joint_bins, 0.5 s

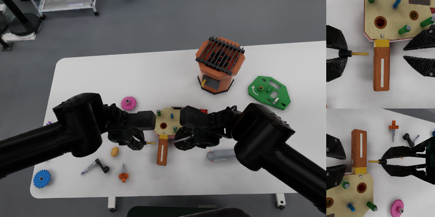R joints -33 -32 51 -111 -4 50 53, 398 26 67, 3 64 -77, 100 -5 0, 11. L joints -71 53 -92 -113 21 50 -48, 402 153 40, -1 -26 -96, -100 4 0, 12. Camera 155 -3 854, 42 9 -90, 3 -100 -9

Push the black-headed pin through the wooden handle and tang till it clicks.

128 136 133 139 131 124 124 26 128 128 128 128 128 128 128 0
